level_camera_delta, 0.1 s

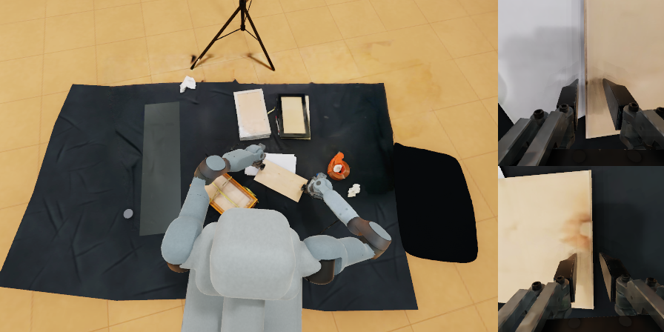R 381 1423 294, -9 99 13, 88 14 -45, 26. L 96 1423 444, 16 99 0, 87 -14 -47, 26. Camera 1450, 2 95 31, 100 -2 0

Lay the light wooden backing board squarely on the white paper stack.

R501501499500500500499 L499502500500500500499
